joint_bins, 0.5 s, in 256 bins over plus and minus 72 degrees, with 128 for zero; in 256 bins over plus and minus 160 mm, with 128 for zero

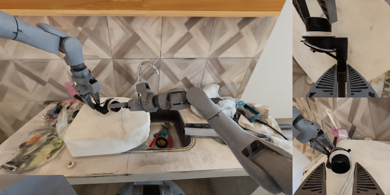R joints -55 -23 -32 -109 76 -55 -11, 298 184 195, 39 83 -39, 70 -54 -47, 88. L joints -50 50 150 -92 -17 -10 -57, 328 323 178, 20 -2 -98, -80 58 -18, 26. Base. Camera -235 25 560, 86 0 -50, 1 -100 0

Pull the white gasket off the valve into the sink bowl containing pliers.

132 133 124 134 124 130 127 186 128 128 128 128 128 128 128 0 128 128 128
